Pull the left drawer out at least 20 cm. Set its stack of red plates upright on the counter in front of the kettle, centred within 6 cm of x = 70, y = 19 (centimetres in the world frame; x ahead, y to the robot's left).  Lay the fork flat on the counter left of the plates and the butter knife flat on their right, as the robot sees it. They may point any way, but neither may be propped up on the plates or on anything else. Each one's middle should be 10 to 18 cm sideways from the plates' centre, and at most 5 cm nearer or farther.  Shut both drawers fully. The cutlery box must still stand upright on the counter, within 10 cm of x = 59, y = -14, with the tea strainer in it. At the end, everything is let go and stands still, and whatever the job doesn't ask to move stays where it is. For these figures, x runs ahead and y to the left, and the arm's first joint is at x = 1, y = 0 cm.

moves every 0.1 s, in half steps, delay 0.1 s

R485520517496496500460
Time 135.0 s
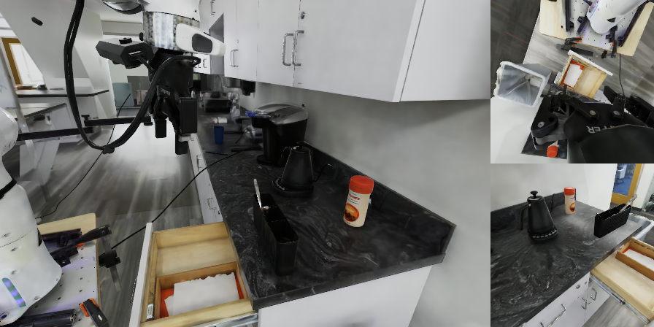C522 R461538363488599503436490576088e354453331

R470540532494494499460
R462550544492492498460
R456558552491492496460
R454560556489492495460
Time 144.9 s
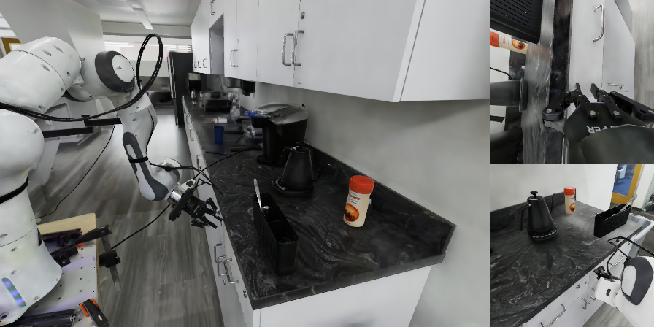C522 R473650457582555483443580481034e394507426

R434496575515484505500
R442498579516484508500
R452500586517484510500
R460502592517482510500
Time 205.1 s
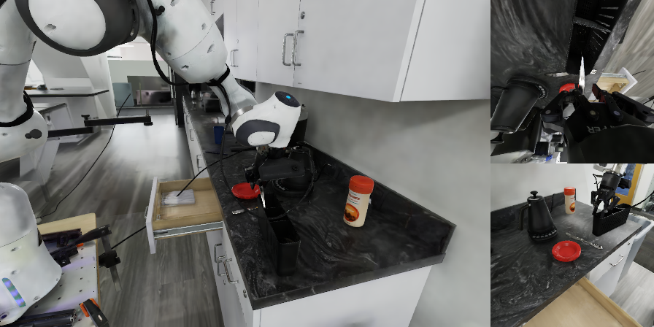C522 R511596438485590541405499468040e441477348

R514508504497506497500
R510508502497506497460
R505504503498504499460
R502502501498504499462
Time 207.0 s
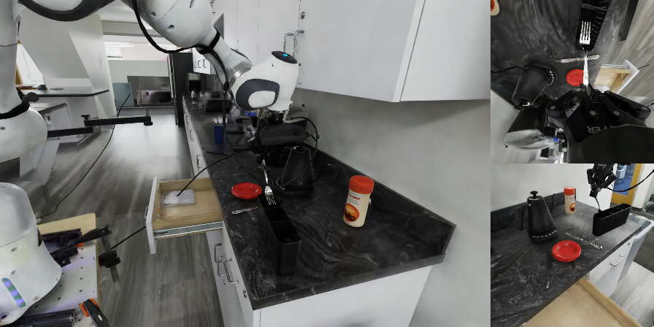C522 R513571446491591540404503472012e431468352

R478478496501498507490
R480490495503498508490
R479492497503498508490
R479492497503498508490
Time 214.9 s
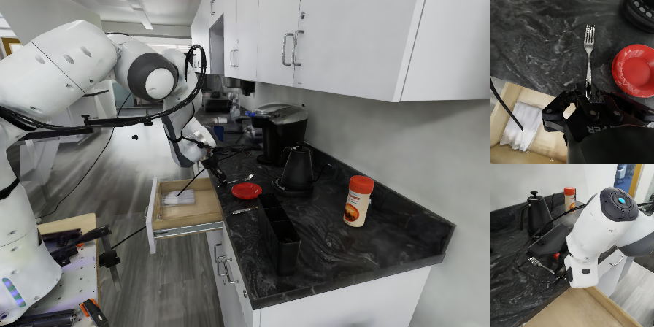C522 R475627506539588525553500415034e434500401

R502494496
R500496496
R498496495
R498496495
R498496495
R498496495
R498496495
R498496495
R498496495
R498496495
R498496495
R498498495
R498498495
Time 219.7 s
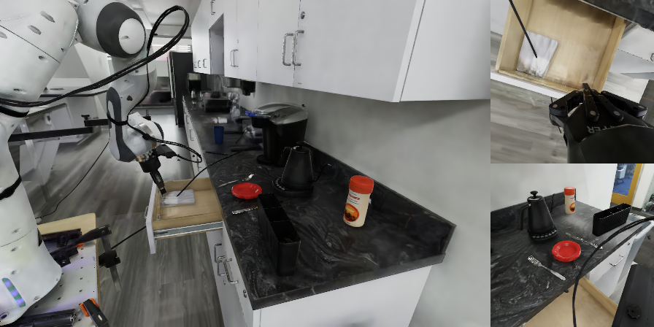C522 R412626480523597512553498415000e417478399

R426500479493502501500
R416500477493502501500
R432498484494500499500
R434510485492500498500
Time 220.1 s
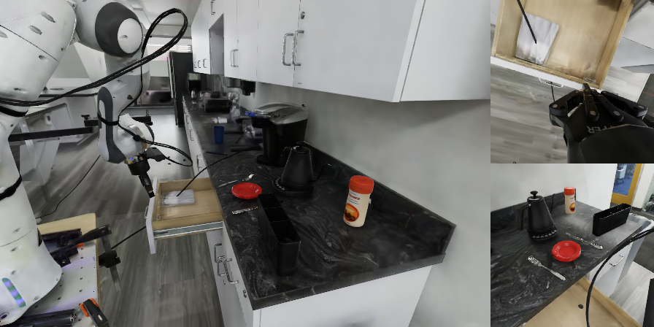C522 R401628476520598510552498415000e414477400

R436524486492500498500
R431538483491500500500
R444534492494500499500
R466558502
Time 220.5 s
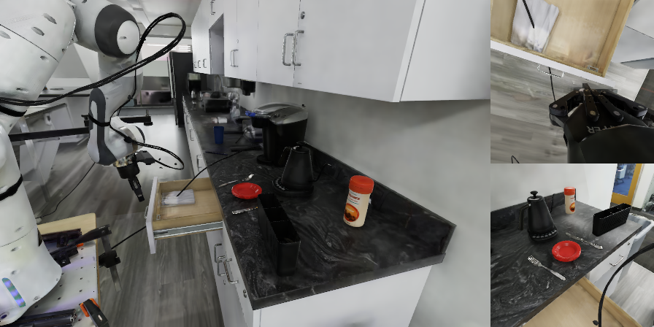C522 R390631470519598506552495415000e411478403

R488578512
R500598520498500495500
R498586528
R521572540499500493500
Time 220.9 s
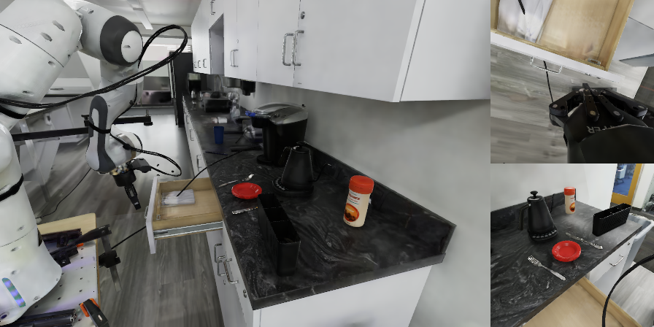C522 R388639467520598504551493414000e411482407

R549554551501502487500
R571544557504502482500
R582532560505502480500
R586524557506502478500
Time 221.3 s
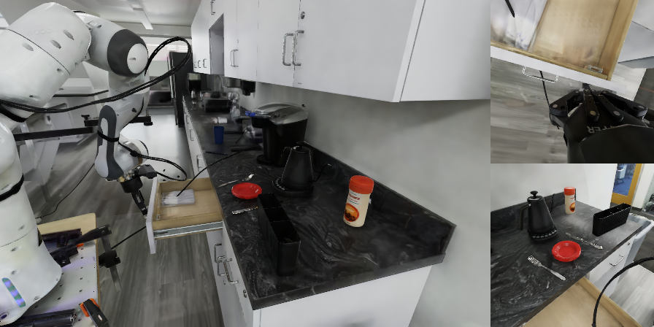C522 R395646469524597503549491413000e412488411

R604518561505502476500
R587514555504502478500
R593512556504502478500
R595512557503502475500
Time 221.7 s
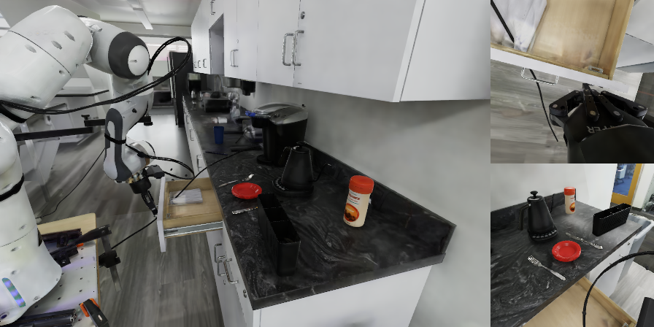C522 R405647472530595504547489412000e413490412

R603510558503502475500
R581510553503500479500
R588510554504502478500
R593510556504502478500
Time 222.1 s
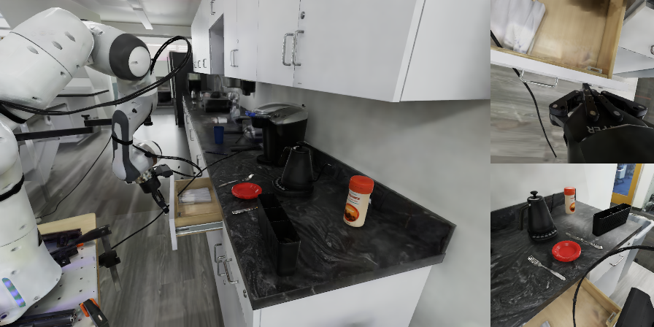C522 R416647475537593505544487411000e413491412

R603510558503502475500
R584510552502500477500
R589508554502502477500
R594508554503502475500
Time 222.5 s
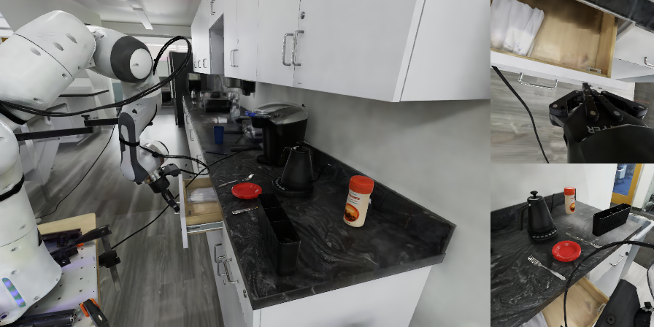C522 R427647479544590505541485410000e414493413

R604510557503502475500
R582510551504500478500
R590510553504502478500
R594508554503502475500
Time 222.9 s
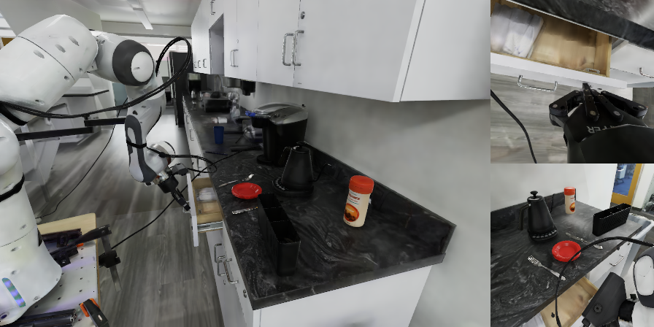C522 R438647482551586505538483409000e414495414

R604510557503504475500
R612508558502504472500
R618508559504504473500
R616508558502502472500
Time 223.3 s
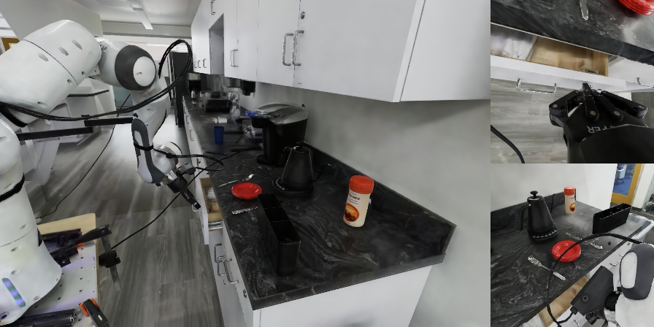C522 R450647485557582505534481408000e415499415

R588510552502500477500
R578510547499500482500
R566512544500498487500
R559514540498498490500
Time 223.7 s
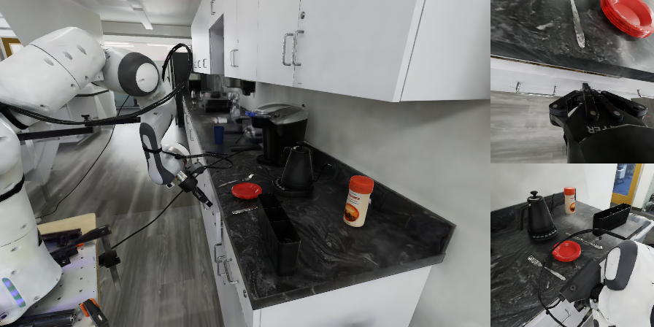C522 R462647489563577505531481407000e416503416

R549514538497496492500
R545514536497496492500
R542514533496496494500
R539514531495494496500
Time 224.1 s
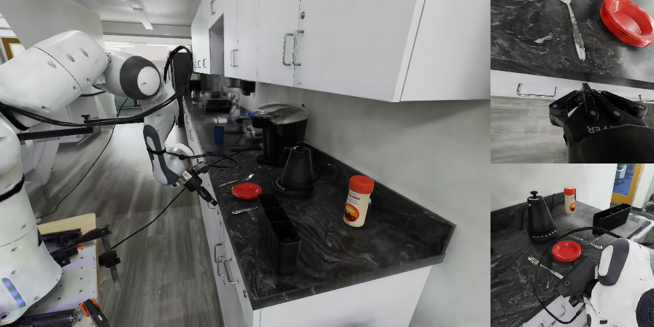C522 R467646491565576505529481406000e417505416

R539516529495494496500
R545514532495496496500
R551514532495496496500
R555514534497496497500
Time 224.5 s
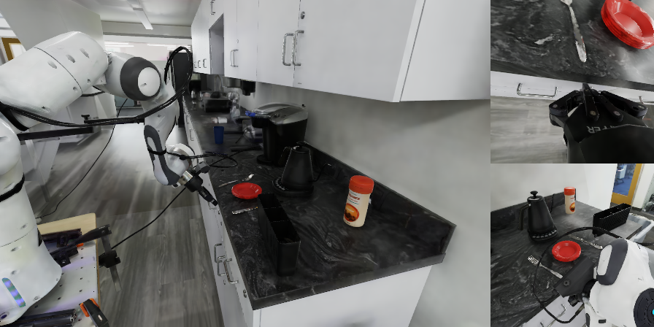C522 R467646491565576505530481407000e417505417

R556512532497496497500
R556512532498498495500
R556510530498498495500
R556510530496498494500
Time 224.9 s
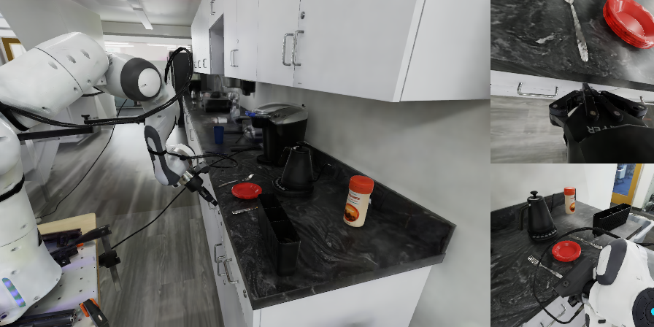C522 R467647491565576505530481407000e417505417

R556510530496498494500
R556510530496498494500
R556510530496498494500
R556510530496496494500
R528504520496496494540
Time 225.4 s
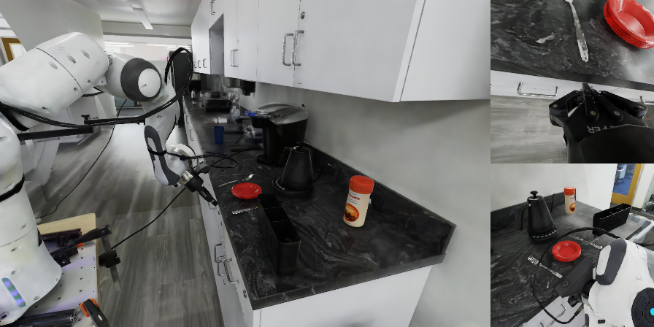C522 R467647491564576505530481407000e417506417

R501498507498498495540
R492496503498498495540
R467486489497498497540
R442476478496498498540
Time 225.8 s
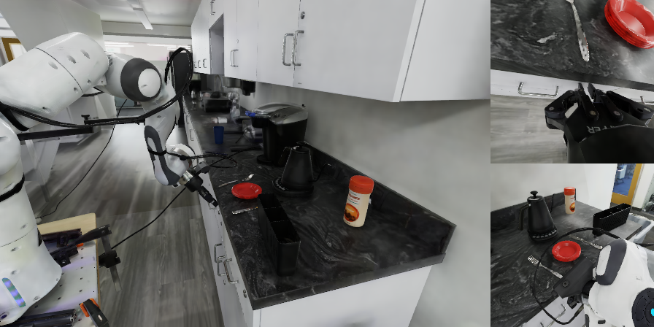C522 R467647491564576505531481407025e417505417

R420468468496498500540
R411438459494496513540
R410414452494494523540
R423392447492494536532
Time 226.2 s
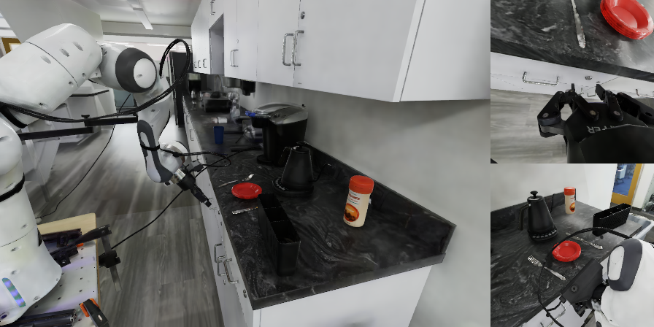C522 R457643488562579506532481407060e415498415

R436382444490490546523
R452388447490490546514
R459402450492488542505
R466438464494490528500
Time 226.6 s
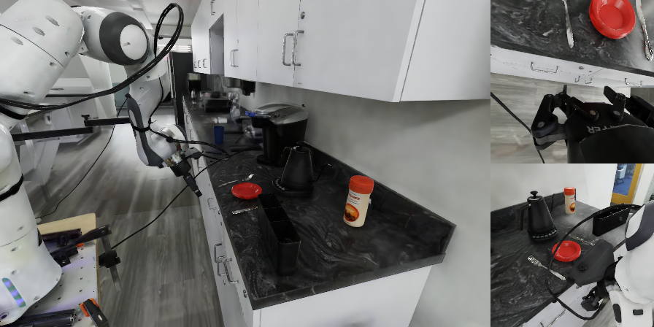C522 R450627482545589504536486408088e416483404

R470470479494490517500
R472492494496492509500
R474502504497492507500
R479504508497492505500
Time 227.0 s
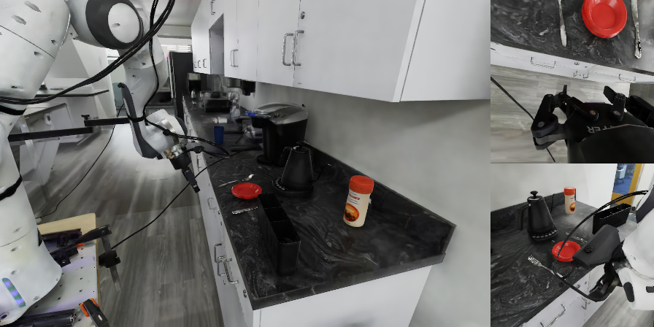C522 R448621477538592504538488408088e417476397

R484502510497494505500
R489500510498494504500
R497500507
R502502505
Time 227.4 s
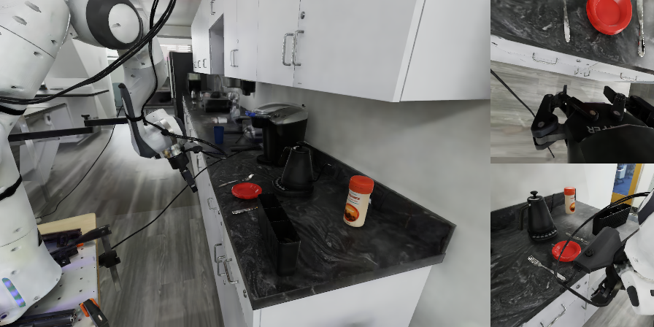C522 R446621478536593504540488409088e416476397

R503502503
R503502503
R500502504
R500504504
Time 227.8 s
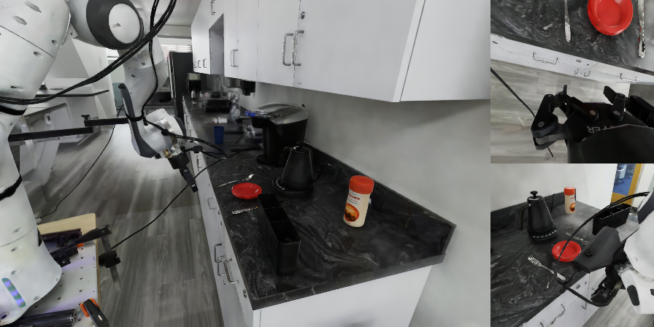C522 R446621478536593504542488410088e417476397

R500504504
R500504504
R500504504
R503504503
R501504503
R501502503
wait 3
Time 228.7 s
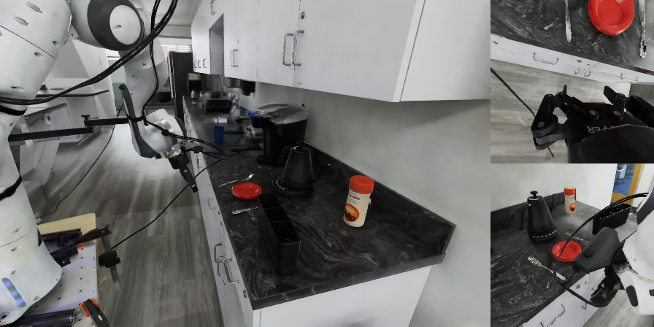C522 R446622478536593504542488410088e417476397

hold
hold
hold
hold
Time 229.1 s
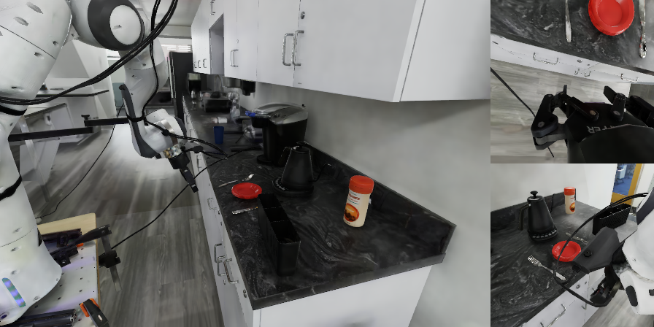C522 R446622478536593504542488410088e417476397

hold
hold
hold
hold
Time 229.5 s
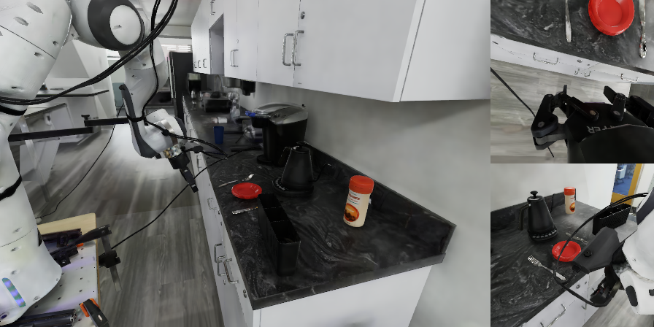C522 R446622478536593504542488410088e417476397

hold
hold
hold
hold
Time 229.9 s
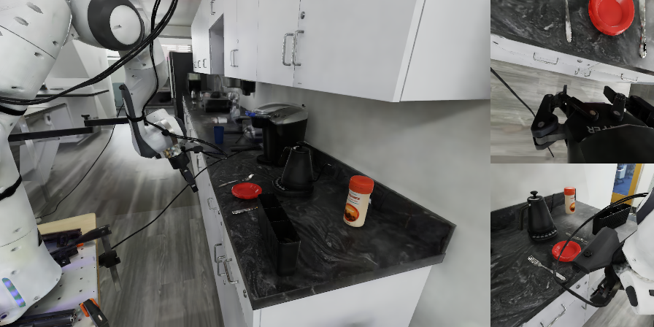C522 R446622478536593504542488410088e417476397

done
